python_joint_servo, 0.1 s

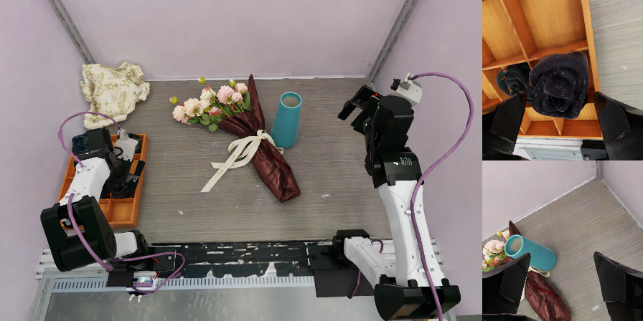R joints 0 51 62 -27 14 24, 309 -325 342, 93 -22 -28, -31 -90 -32, 86. L joints 16 75 44 -38 -1 32, 234 397 72, 35 11 -93, -22 -96 -19, 86. Camera -184 -7 953, 49 0 -87, -1 -100 -1
right.servo_j([0.006, 0.890, 1.080, -0.474, 0.245, 0.417])
right.gripper.move(0.086)
left.servo_j([0.276, 1.301, 0.764, -0.665, -0.009, 0.554])
left.gripper.move(0.086)

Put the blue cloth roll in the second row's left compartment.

left.servo_j([0.267, 1.275, 0.905, -0.854, -0.014, 0.545])
